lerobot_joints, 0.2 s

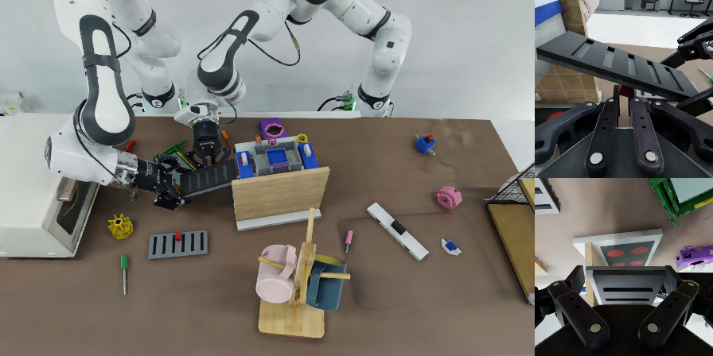R joints -8 12 10 -120 50 110 60, 513 -219 117, -18 74 -64, -98 -15 11, 87. L joints 60 -62 -115 -97 33 142 -110, 487 -167 118, 94 15 -30, 16 -99 1, 12. Camera 1031 -35 884, -58 3 -81, 1 100 2
{"right_j1.pos": -8.5, "right_j2.pos": 11.8, "right_j3.pos": 9.5, "right_j4.pos": -120.0, "right_j5.pos": 50.1, "right_j6.pos": 109.9, "right_j7.pos": 59.7, "right_grip.pos": 99, "left_j1.pos": 59.6, "left_j2.pos": -61.6, "left_j3.pos": -115.2, "left_j4.pos": -97.3, "left_j5.pos": 32.9, "left_j6.pos": 142.5, "left_j7.pos": -110.3, "left_grip.pos": 14}

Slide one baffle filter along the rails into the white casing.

{"right_j1.pos": -8.8, "right_j2.pos": 11.5, "right_j3.pos": 9.7, "right_j4.pos": -120.2, "right_j5.pos": 50.1, "right_j6.pos": 109.8, "right_j7.pos": 59.6, "right_grip.pos": 100, "left_j1.pos": 59.6, "left_j2.pos": -61.6, "left_j3.pos": -115.2, "left_j4.pos": -97.3, "left_j5.pos": 32.9, "left_j6.pos": 142.5, "left_j7.pos": -110.3, "left_grip.pos": 0}
